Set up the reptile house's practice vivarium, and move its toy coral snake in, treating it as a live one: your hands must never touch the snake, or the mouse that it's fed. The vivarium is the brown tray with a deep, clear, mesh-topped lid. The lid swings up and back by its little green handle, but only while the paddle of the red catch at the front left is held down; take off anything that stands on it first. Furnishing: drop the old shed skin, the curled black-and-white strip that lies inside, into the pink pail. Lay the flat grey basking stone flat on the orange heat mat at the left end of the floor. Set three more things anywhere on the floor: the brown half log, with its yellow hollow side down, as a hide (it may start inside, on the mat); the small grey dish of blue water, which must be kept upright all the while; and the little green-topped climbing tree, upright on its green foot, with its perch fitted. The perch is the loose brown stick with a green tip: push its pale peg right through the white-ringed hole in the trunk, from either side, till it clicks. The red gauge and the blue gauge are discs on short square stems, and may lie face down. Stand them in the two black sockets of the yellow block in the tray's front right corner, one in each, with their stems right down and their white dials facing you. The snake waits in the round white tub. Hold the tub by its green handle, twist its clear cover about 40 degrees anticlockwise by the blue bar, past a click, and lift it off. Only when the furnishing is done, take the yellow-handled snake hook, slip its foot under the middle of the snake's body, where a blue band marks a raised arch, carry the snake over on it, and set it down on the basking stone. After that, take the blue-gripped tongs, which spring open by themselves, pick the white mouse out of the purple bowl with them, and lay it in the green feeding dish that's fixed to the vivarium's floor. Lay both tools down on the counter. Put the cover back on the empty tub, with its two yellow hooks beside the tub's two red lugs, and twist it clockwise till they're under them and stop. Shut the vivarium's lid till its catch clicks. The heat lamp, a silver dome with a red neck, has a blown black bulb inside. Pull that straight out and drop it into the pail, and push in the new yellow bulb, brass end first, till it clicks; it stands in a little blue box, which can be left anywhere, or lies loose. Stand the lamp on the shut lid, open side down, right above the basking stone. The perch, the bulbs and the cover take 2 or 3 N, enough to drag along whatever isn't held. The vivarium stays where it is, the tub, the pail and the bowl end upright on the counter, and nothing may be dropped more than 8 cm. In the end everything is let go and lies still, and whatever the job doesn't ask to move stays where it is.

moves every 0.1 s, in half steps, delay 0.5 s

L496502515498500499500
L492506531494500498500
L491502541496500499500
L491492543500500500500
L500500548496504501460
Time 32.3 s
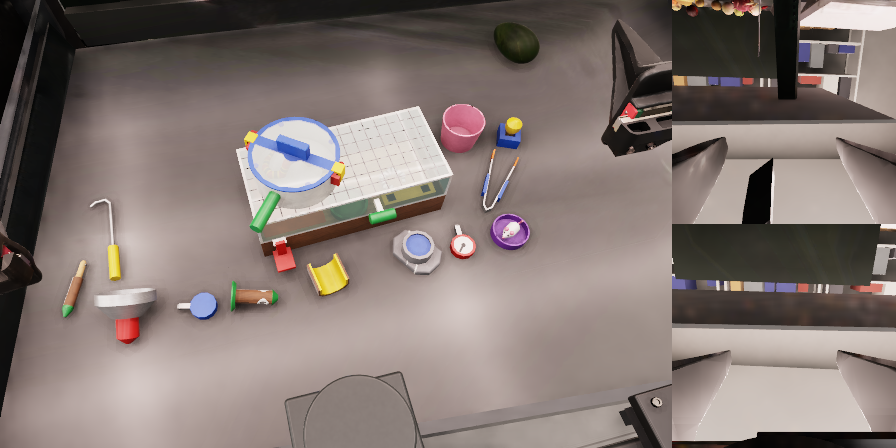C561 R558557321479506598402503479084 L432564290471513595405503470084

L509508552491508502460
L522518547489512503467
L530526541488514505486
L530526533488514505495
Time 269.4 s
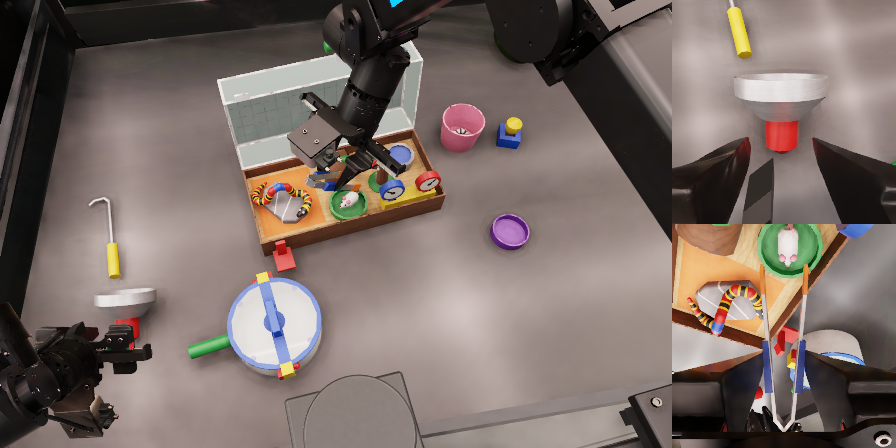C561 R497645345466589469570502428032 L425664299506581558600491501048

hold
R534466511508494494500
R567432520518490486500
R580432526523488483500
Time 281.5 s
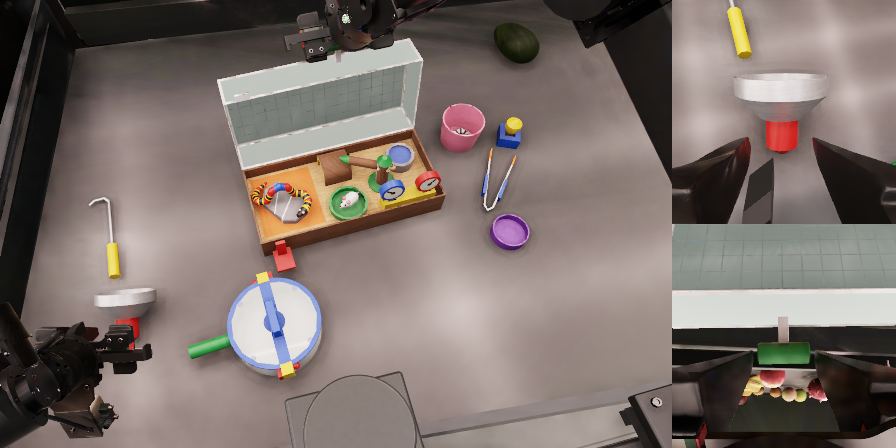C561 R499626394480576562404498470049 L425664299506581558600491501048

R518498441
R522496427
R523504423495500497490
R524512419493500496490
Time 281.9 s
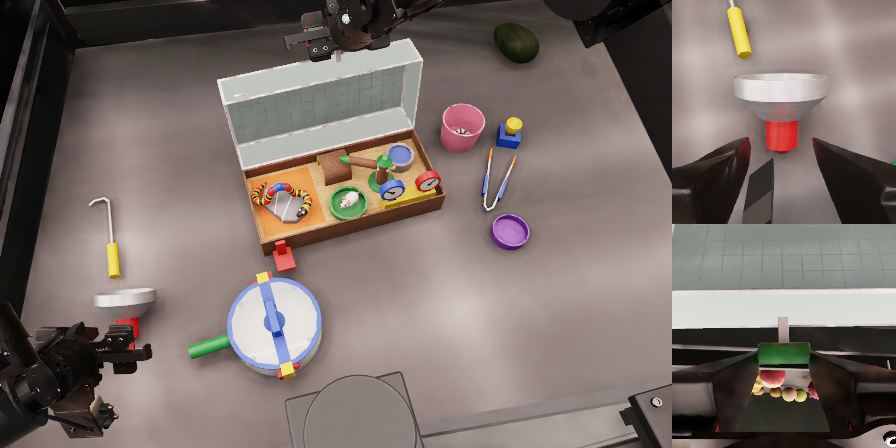C561 R499626394480576562404498471038 L425664299506581558600491501048

R523514421492500498490
R523522421492500498490
R524530417492500498490
R523532421493500496490
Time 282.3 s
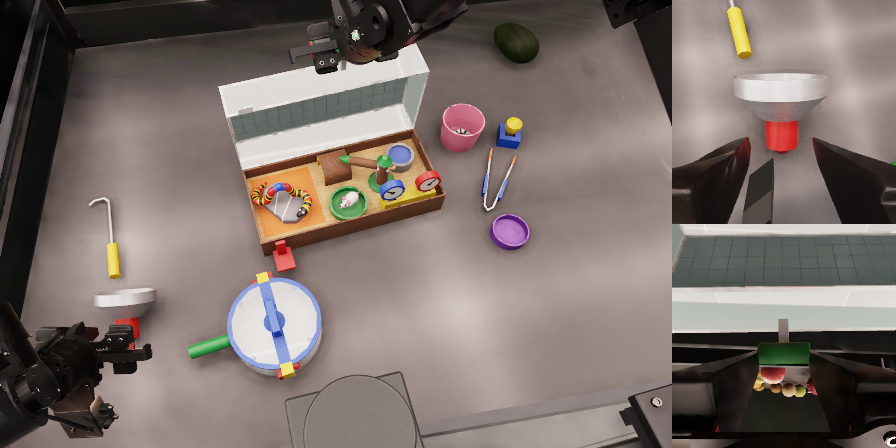C561 R502624387479575563404498471038 L425664299506581558600491501048

R523542421493500496490
R524550419492500498490
R523552421492500498490
R523562423488500497490
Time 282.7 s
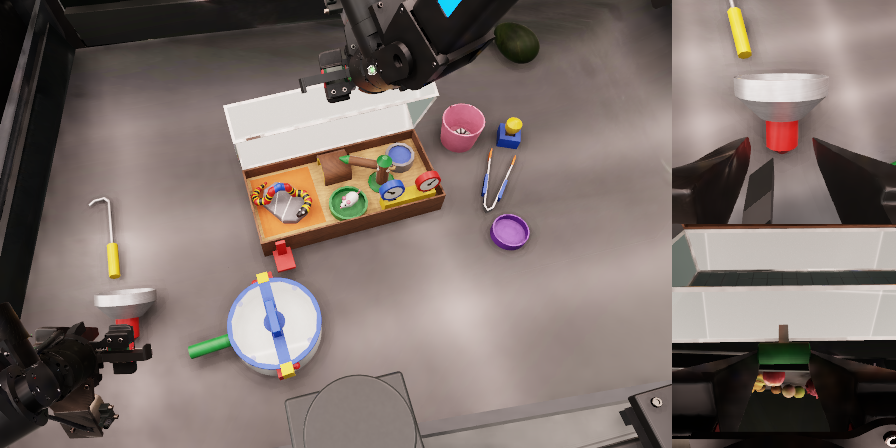C561 R506624373479574564404498470038 L425664299506581558600491501048

R522568427490498497490
R520568433490498497490
R518574441490498499490
R510560463
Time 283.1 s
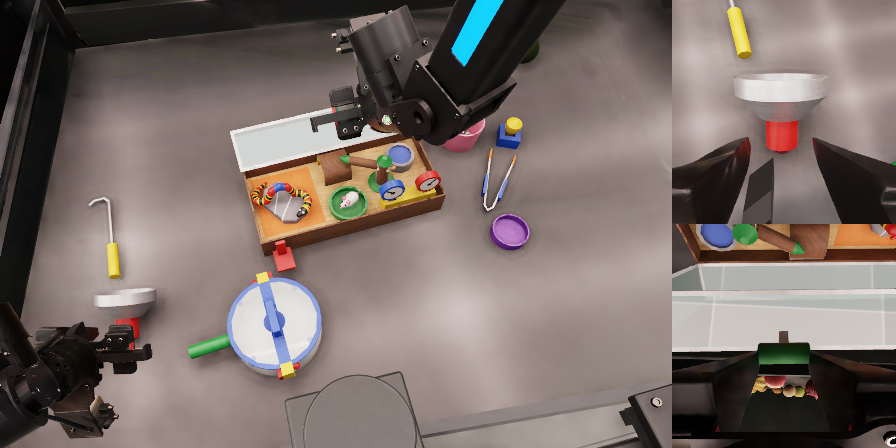C561 R509628362479573565404499471038 L425664299506581558600491501048

R506544477505500503490
R505536483505500503490
R504530486
R500520492
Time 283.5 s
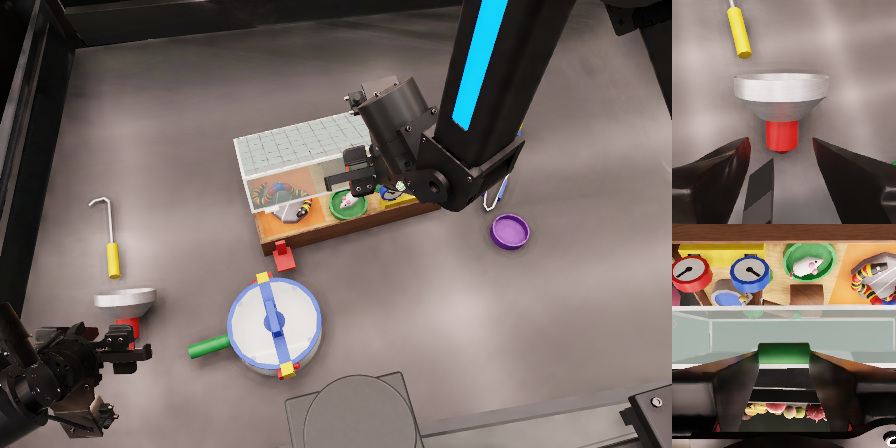C561 R514640347481578560404500471038 L425664299506581558600491501048

R502518492
R502518492
R500514494
R502512494
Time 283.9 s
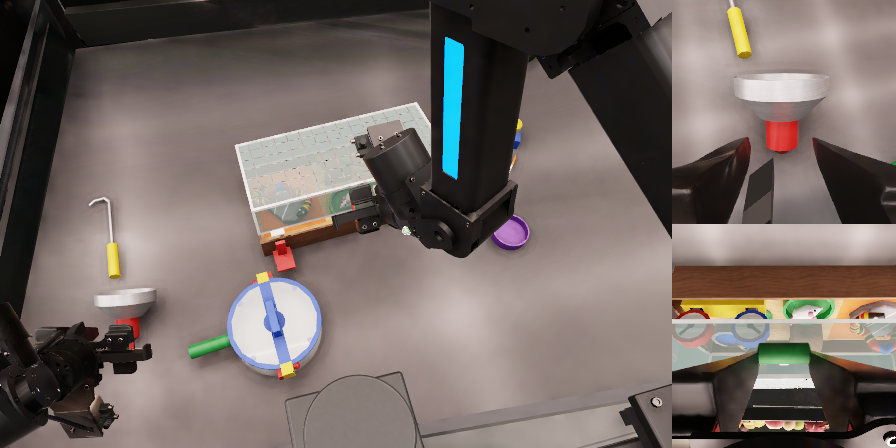C561 R515649342481578560404499470038 L425664299506581558600491501048

R502512494
R502512494
R502512494
R502514494
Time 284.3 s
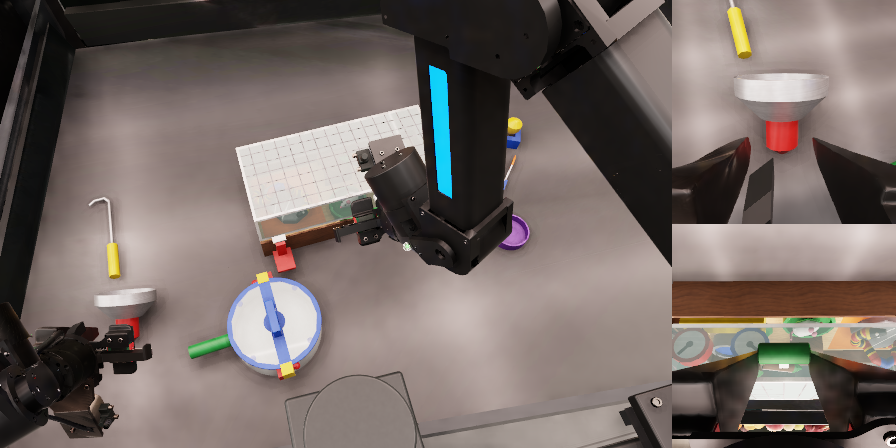C561 R516654341481577561404499470038 L425664299506581558600491501048

R502518492
R502518492
R502518492494500500490
R502516494492498500490
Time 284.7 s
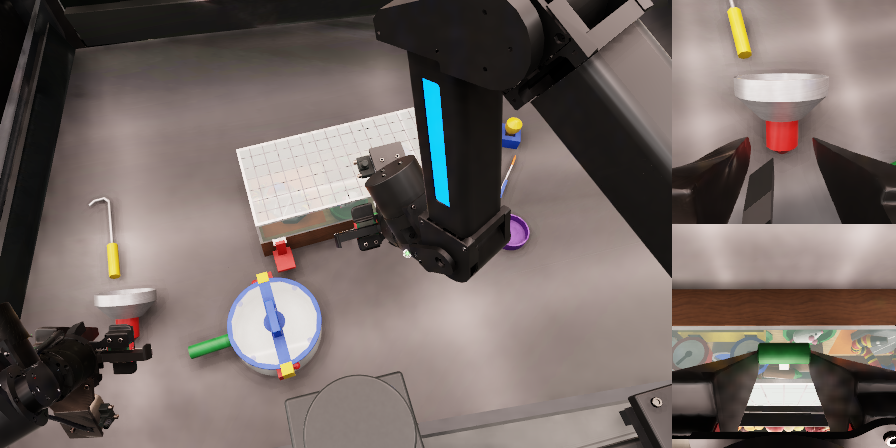C561 R516656340481576562404499470038 L425664299506581558600491501048

R502516494492498500490
R500518492490498499490
R500516492490498499490
R500518492490498499490
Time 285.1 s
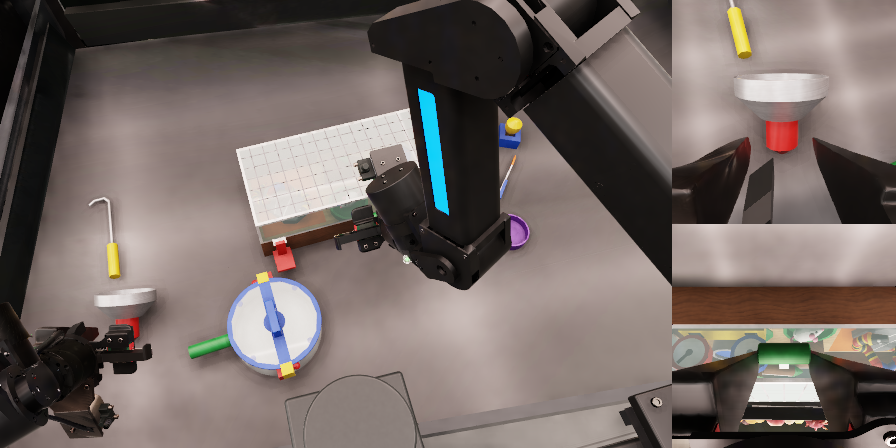C561 R516656340480574564404500471038 L425664299506581558600491501048

R500518492490498499490
R500518492490498499490
R500518492490498499490
R500518492490498499490
R500518492490498499490
R500518492490498499490
R500514492490498499490
R500510494490498499490
R500510492490498499521
R502510492492498500521
R503510495494498500518
R505502495
R503500497
hold
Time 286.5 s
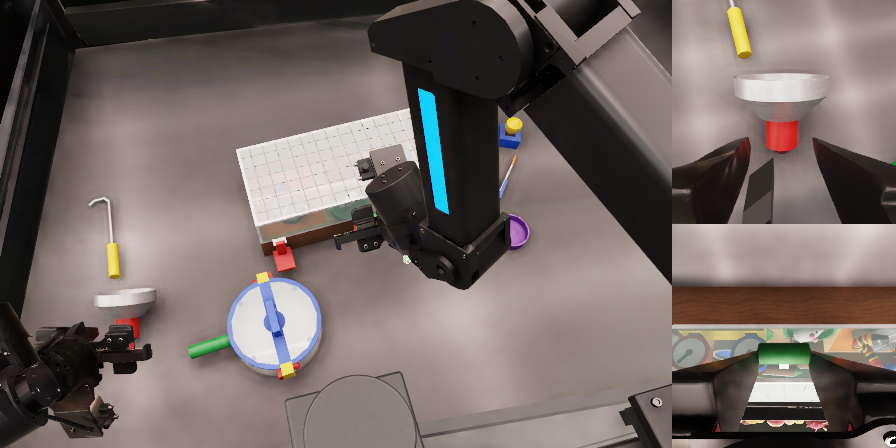C561 R516657340481575564404500471039 L425664299506581558600491501048

hold
R507478481
R509456465
R496448468500492508479
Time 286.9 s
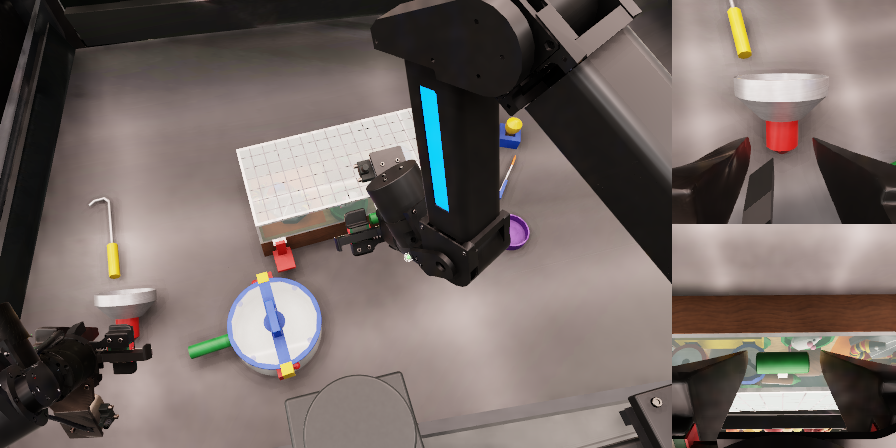C561 R516658339479577561405498470057 L425664299506581558600491501048

R485450477498484514479
R476454483497474520487
R469456485496468524500
R466456487495466526500
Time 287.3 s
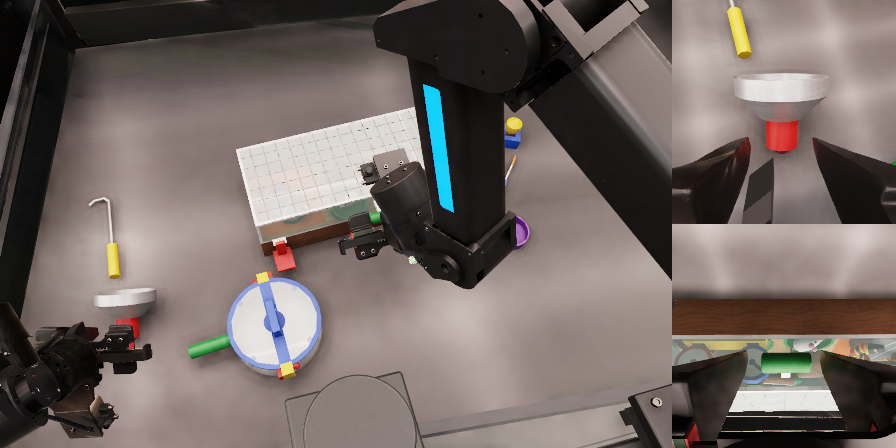C561 R517657338480577560405499470057 L425664299506581558600491501048

R464456486497464526500
R465456484497464526500
R465456482495464526500
R465454482495464526500
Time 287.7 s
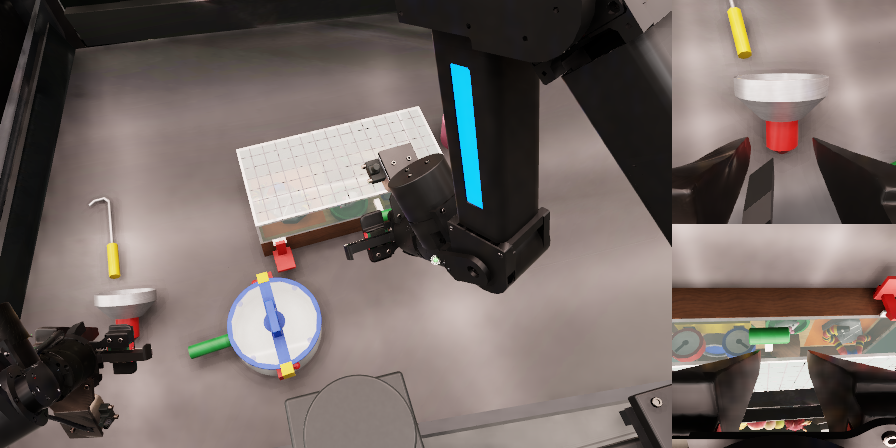C561 R515648331467577555409490460037 L425664299506581558600491501048

R466456481496464524500
R469458477496464524500
R469458477496464524500
R468456479495464526500
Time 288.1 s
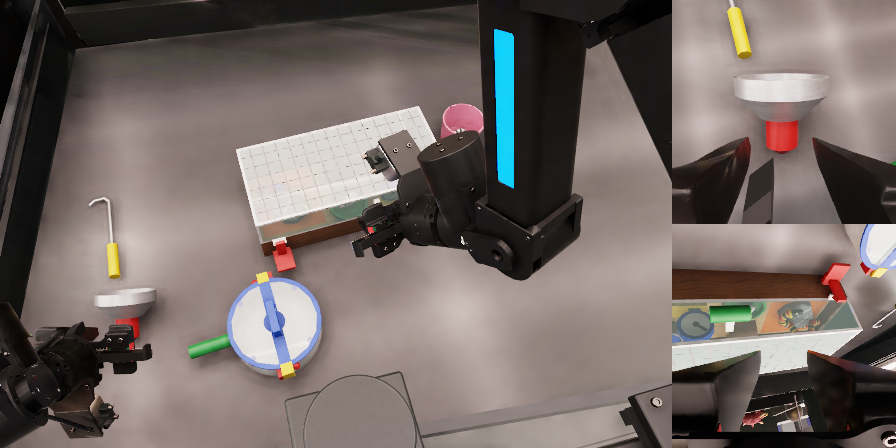C561 R510640329445571543422474443037 L425664299506581558600491501048

R468456479495464526500
R479472484496476515500
R490486489498488508500
R497496495
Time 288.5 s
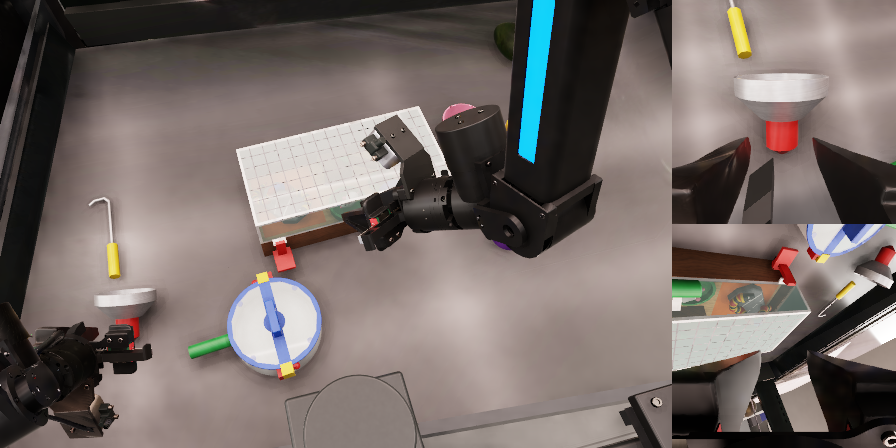C561 R504632326427563527440461430037 L425664299506581558600491501048

hold
hold
hold
L502520509499494510500
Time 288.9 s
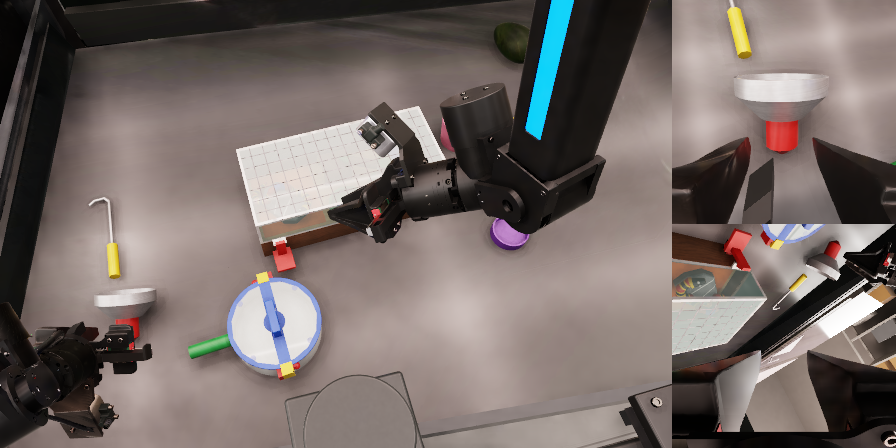C561 R500626323416553512458452423037 L425664299506581558600491501048

L504542518498488522500
L501546519497490518500
L493538519500492508500
L490528514
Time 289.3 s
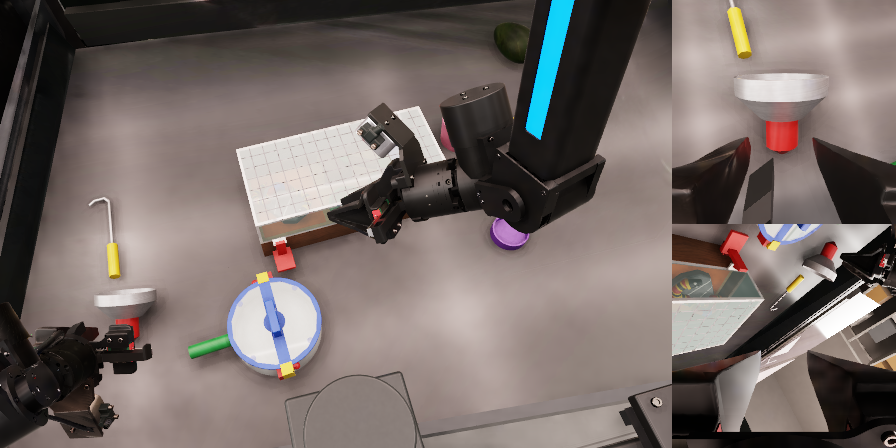C561 R500626323416553512459452423037 L425664299506581558600491501048

L500522506
L502512501498500499460
L501506498498500499460
L501502498500500500465
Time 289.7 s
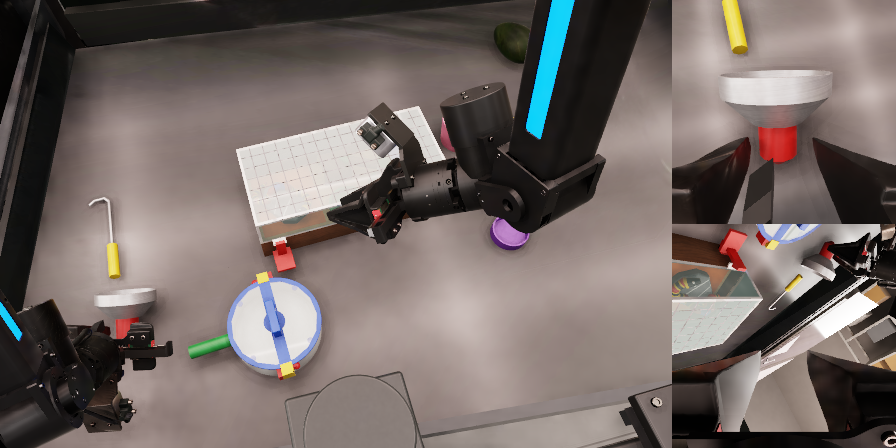C561 R499626323416553511460452422037 L426671301497582558600500505048

L501502498500500500471
L501502498500500500471
L501502498500500500471
L501490498
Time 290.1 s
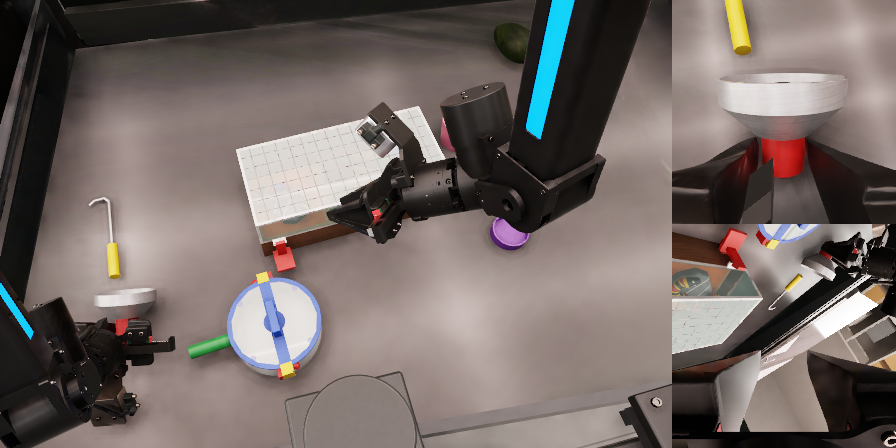C561 R499626323416552511460452422037 L426674303496581558600501506033

L501478498
L498456501
L495440509
L495458511
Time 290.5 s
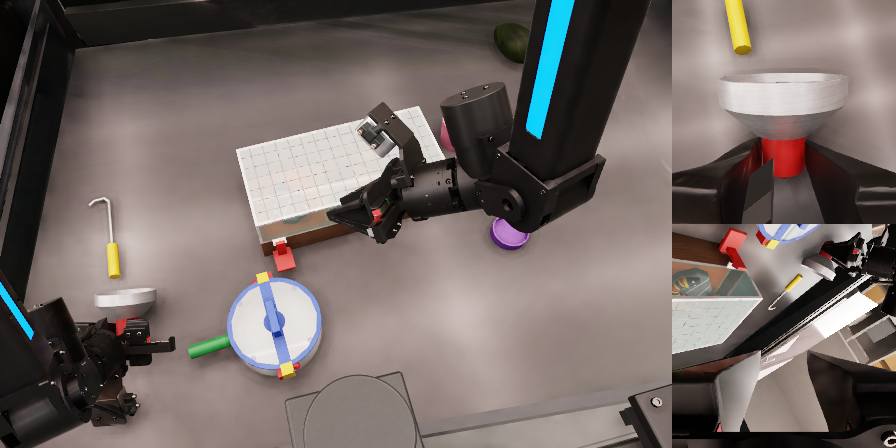C561 R499626323416552511460452422037 L426674303496581558600501506030

L498482508
L499494504
L498494506
L498494508
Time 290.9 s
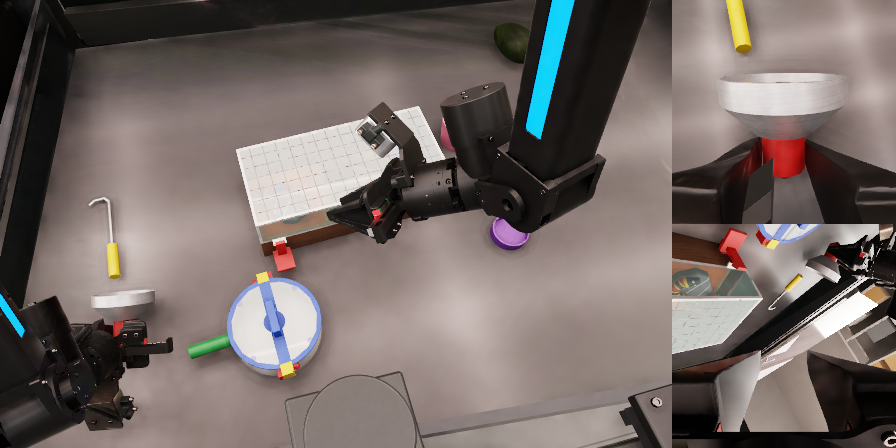C561 R499626323416552511460452422037 L426670302496582556600500506030

L498494508
L498494508
L498494506
L499498504
